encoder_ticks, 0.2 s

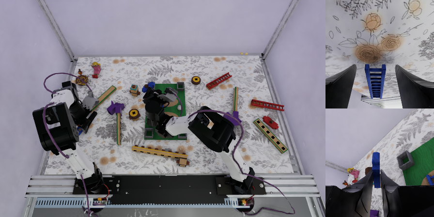R joints 56 126 71 55 59 47, 413 80 141, 100 -4 0, -3 -68 -74, 11. L joints 19 104 67 -53 0 46, 267 426 21, 1 1 -100, -45 -89 -1, 65. Camera -169 11 944, 51 1 -86, 1 -100 -1
2688,3477,2854,2674,2720,2588,11,2265,3233,2808,1449,2052,2575,65

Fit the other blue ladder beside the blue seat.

2688,3477,2854,2674,2720,2588,0,2266,3231,2801,1456,2052,2573,65
